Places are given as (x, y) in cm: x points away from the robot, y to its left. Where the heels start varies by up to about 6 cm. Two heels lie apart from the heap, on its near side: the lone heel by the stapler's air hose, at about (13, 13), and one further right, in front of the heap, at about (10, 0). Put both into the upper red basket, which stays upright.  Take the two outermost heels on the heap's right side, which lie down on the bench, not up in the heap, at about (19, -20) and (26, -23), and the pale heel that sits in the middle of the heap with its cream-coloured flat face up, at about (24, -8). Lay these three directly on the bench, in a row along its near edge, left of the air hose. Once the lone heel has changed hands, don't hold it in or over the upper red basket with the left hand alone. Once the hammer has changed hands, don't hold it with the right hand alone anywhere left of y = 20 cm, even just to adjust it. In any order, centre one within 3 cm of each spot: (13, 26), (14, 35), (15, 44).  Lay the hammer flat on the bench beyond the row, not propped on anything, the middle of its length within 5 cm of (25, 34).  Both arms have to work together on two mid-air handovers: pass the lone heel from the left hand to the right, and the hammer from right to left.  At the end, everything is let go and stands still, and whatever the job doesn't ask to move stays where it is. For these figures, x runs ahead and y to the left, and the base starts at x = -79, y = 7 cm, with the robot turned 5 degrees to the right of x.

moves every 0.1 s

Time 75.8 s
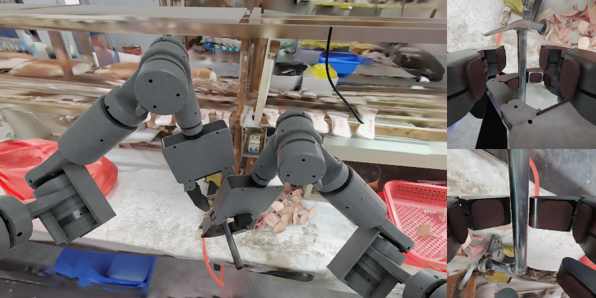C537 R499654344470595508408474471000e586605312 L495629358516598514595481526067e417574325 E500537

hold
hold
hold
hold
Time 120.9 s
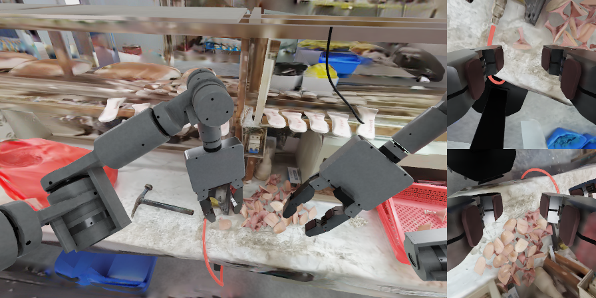C537 R553632342445583497423450539071e634607306 L500648361510599503595490529075e425576323 E500537

hold
hold
hold
hold
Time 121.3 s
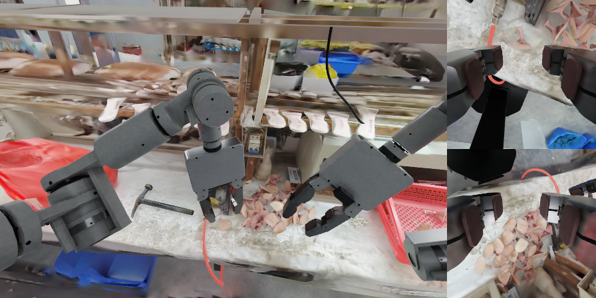C537 R553632342445583497423450539071e634607306 L500648361510599503595490529076e425576323 E500537

hold
hold
hold
hold
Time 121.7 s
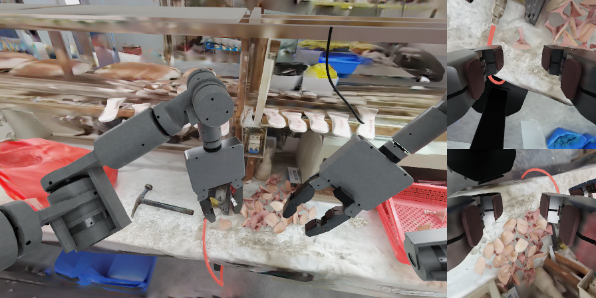C537 R553632342445583497423450539071e634607306 L500648361510599503595490529074e425576323 E500537

hold
hold
hold
hold
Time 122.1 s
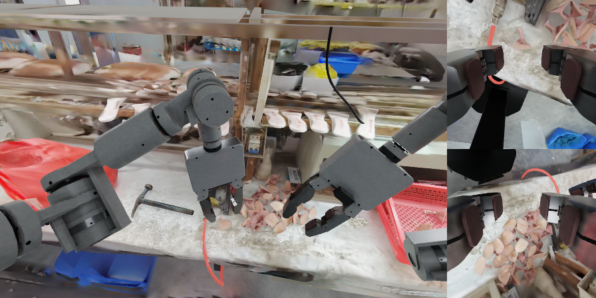C537 R553632342445583497423450539071e634607306 L500648361510599503595490529075e425576323 E500537

hold
hold
hold
hold
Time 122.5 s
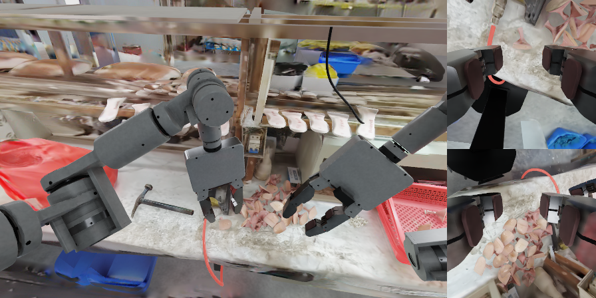C537 R553632342445583497423450539071e634607306 L500648361510599503595490529076e425576323 E500537

hold
hold
hold
hold
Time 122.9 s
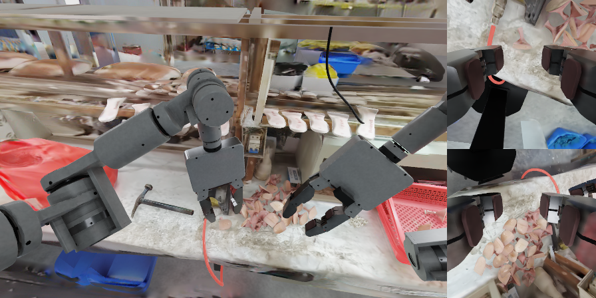C537 R553632342445583497423450539071e634607306 L500648361510599503595490529074e425576323 E500537

hold
hold
hold
hold
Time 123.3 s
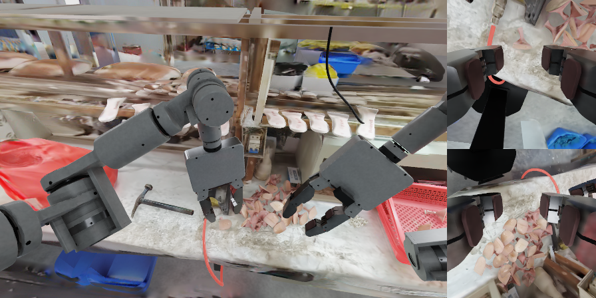C537 R553632342445583497423450539071e634607306 L500648361510599503595490529075e425576323 E500537

hold
hold
hold
hold
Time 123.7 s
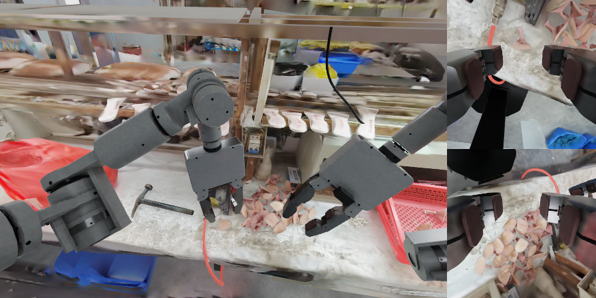C537 R553632342445583497423450539071e634607306 L500648361510599503595490529076e425576323 E500537

hold
hold
hold
hold
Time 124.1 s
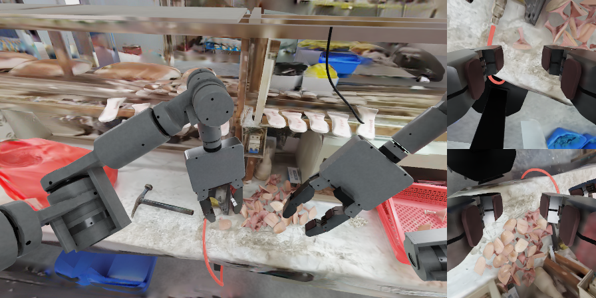C537 R553632342445583497423450539071e634607306 L500648361510599503595490529074e425576323 E500537

hold
hold
hold
hold
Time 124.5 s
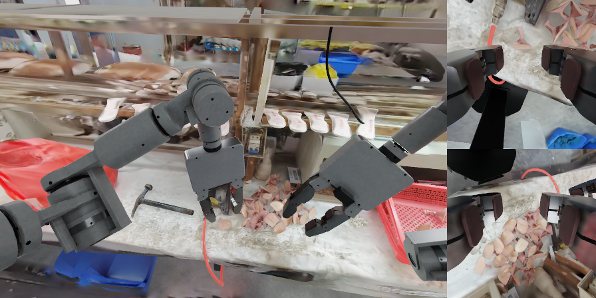C537 R553632342445583497423450539071e634607306 L500648361510599503595490529075e425576323 E500537

hold
hold
hold
hold
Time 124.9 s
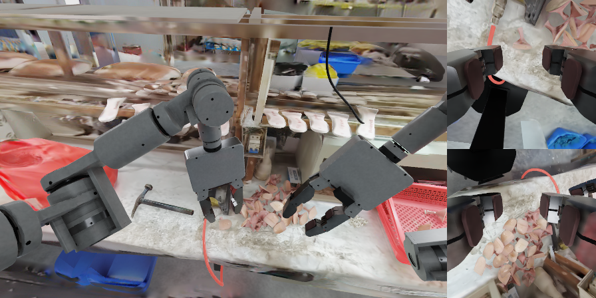C537 R553632342445583497423450539071e634607306 L500648361510599503595490529076e425576323 E500537

hold
hold
hold
hold
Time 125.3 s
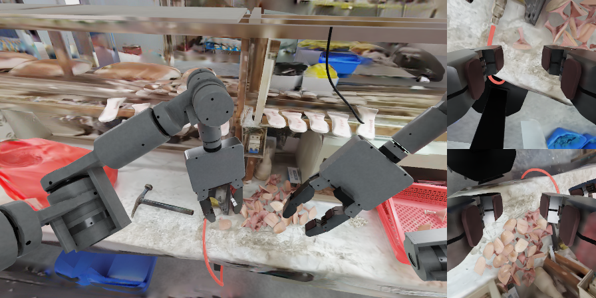C537 R553632342445583497423450539071e634607306 L500648361510599503595490529074e425576323 E500537

hold
hold
hold
hold
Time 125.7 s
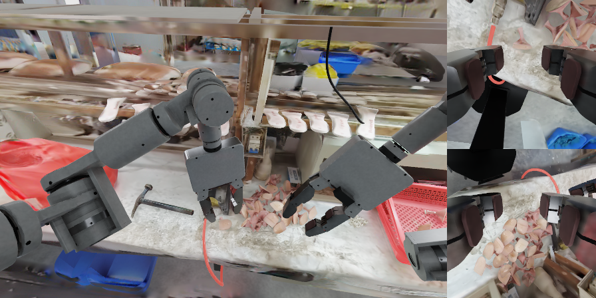C537 R553632342445583497423450539071e634607306 L500648361510599503595490529075e425576323 E500537

hold
hold
hold
hold
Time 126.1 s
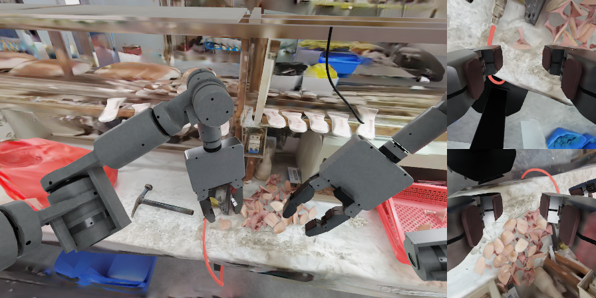C537 R553632342445583497423450539071e634607306 L500648361510599503595490529076e425576323 E500537

hold
hold
hold
hold
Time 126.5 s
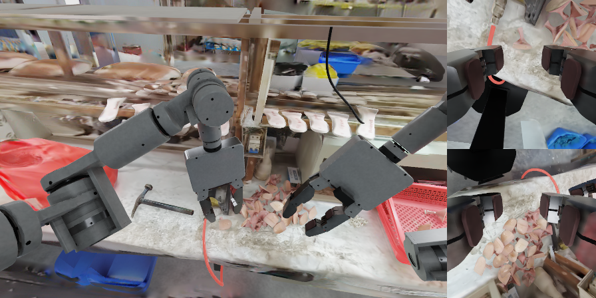C537 R553632342445583497423450539071e634607306 L500648361510599503595490529074e425576323 E500537

hold
hold
hold
hold
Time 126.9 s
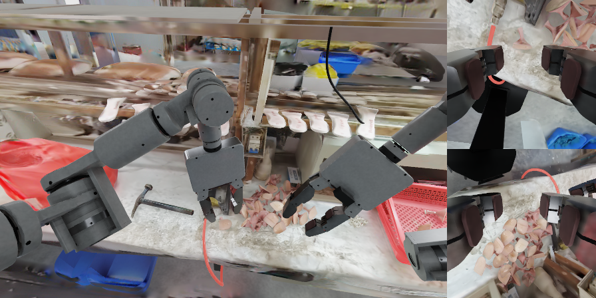C537 R553632342445583497423450539071e634607306 L500648361510599503595490529075e425576323 E500537

hold
hold
hold
hold
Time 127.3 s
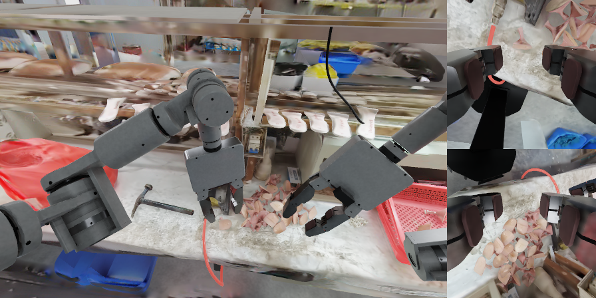C537 R553632342445583497423450539071e634607306 L500648361510599503595490529076e425576323 E500537

hold
hold
hold
hold
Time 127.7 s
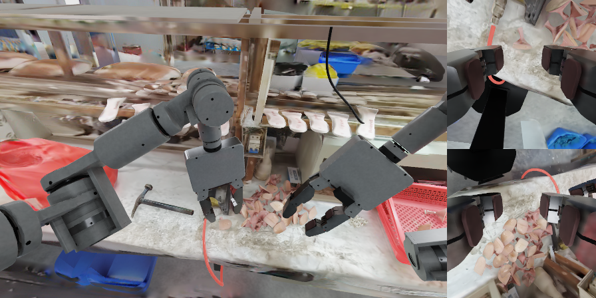C537 R553632342445583497423450539071e634607306 L500648361510599503595490529074e425576323 E500537

hold
hold
hold
hold
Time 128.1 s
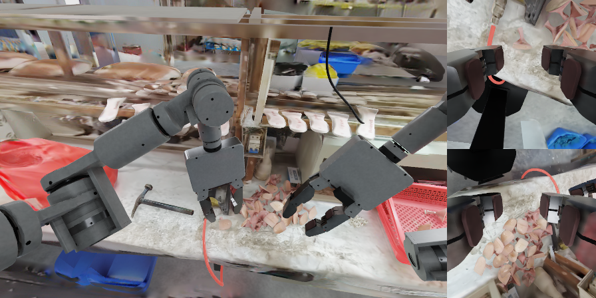C537 R553632342445583497423450539071e634607306 L500648361510599503595490529075e425576323 E500537

hold
hold
hold
hold
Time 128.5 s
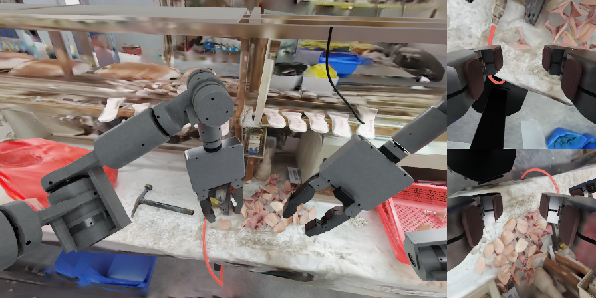C537 R553632342445583497423450539071e634607306 L500648361510599503595490529076e425576323 E500537

hold
hold
hold
hold
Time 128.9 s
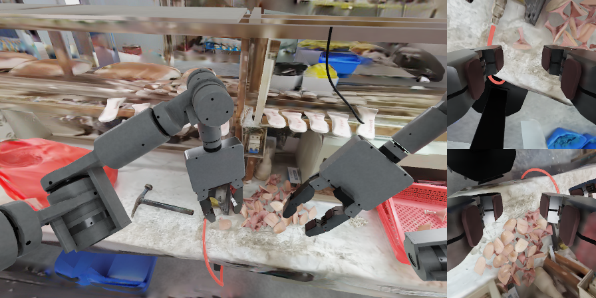C537 R553632342445583497423450539071e634607306 L500648361510599503595490529074e425576323 E500537

hold
hold
hold
hold
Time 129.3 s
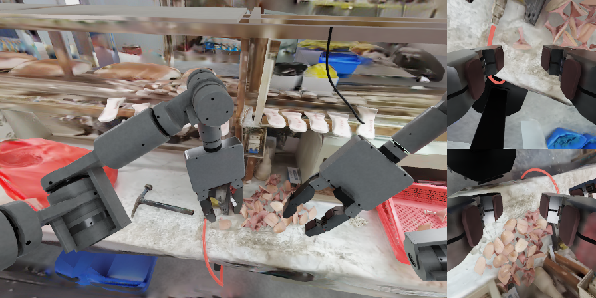C537 R553632342445583497423450539071e634607306 L500648361510599503595490529075e425576323 E500537

hold
L500506500
L500512500500501500500
L499514500500502500500
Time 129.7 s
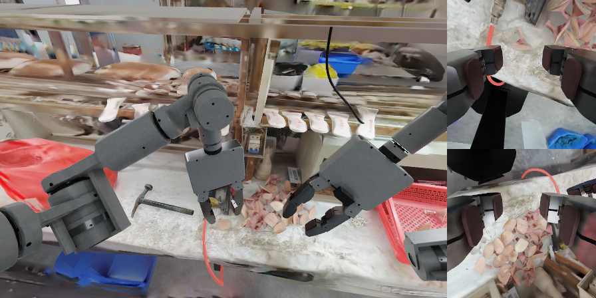C537 R553632342445583497423450539071e634607306 L500651361509600503596490528076e424577323 E500537

L499514500
L499515501500501499500
L499510500
L500510500
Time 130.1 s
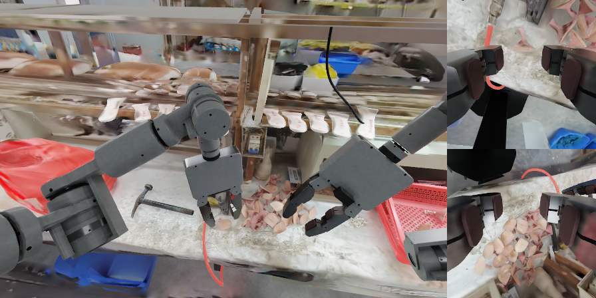C537 R553632342445583497423450539071e634607306 L500656362510599503596489527074e422581323 E500537

L502513500
L501515500
L501515500
L501514500
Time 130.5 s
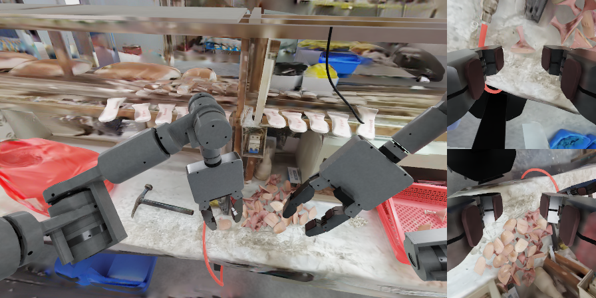C537 R553632342445583497423450539071e634607306 L501661362511599503596489526075e422584322 E500537

L501514500e504510496
L500510500e504508496
L501510499
L501513500
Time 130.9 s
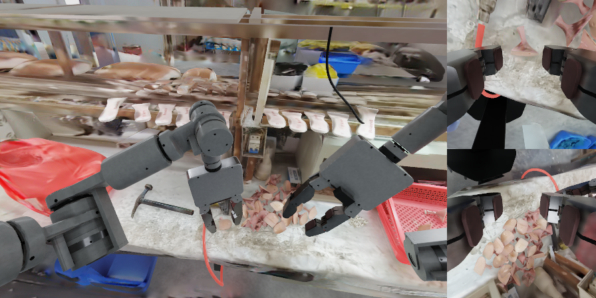C537 R553632342445583497423450539071e634607306 L501666362511599503596489526076e422587321 E500537

L501510500
L500504500500500501488
L500500500500500500491
hold
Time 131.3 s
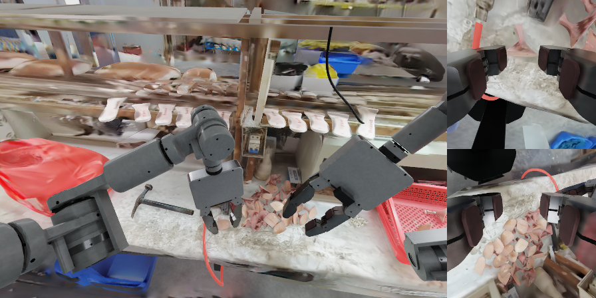C537 R553632342445583497423450539071e634607306 L501668362510599503596489527064e423588320 E500537

hold
hold
hold
hold
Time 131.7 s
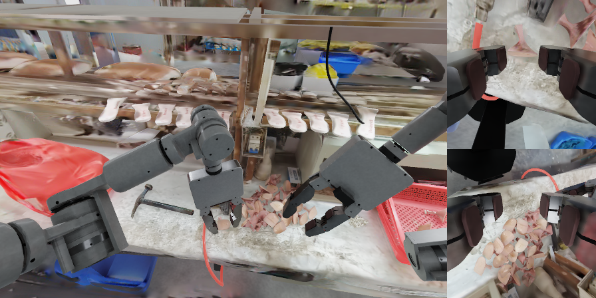C537 R553632342445583497423450539071e634607306 L501668362510599503596489527064e423588320 E500537

hold
hold
hold
hold
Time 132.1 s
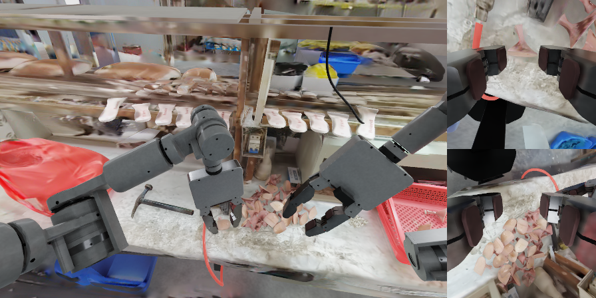C537 R553632342445583497423450539071e634607306 L501668362510599503596489527063e423588320 E500537

hold
hold
hold
hold
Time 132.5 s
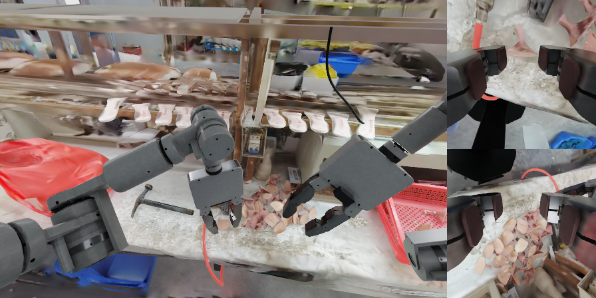C537 R553632342445583497423450539071e634607306 L501668362510599503596489527063e423588320 E500537

hold
hold
hold
hold
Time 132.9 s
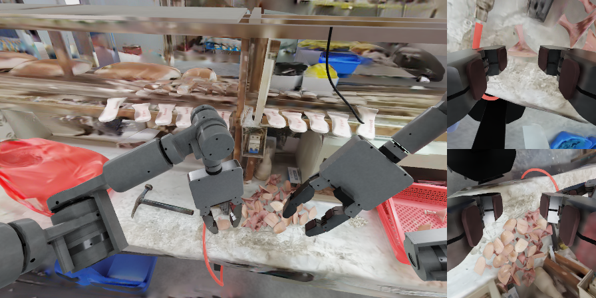C537 R553632342445583497423450539071e634607306 L501668362510599503596489527062e423588320 E500537

hold
hold
hold
hold
